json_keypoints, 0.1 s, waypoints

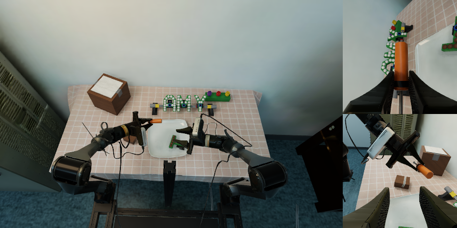R 207 -39 218, 25 95 -21, 96 -23 14, 42. L 295 99 187, 58 -73 -36, -63 -12 -77, 19. Camera -190 -1 1019, 54 -1 -84, 1 -100 2
{"right": {"points": [176.6, -152.2, 242.6, 177.1, -31.7, 213.5, 236.5, -45.7, 221.8]}, "left": {"points": [226.3, 186.4, 230.6, 283.0, 96.2, 172.0, 307.9, 100.8, 202.3]}}

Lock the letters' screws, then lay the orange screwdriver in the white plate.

{"right": {"points": [175.2, -151.4, 242.3, 173.1, -30.7, 214.4, 233.2, -43.7, 222.4]}, "left": {"points": [176.6, 174.7, 230.2, 215.9, 70.7, 184.0, 228.6, 70.6, 199.5]}}
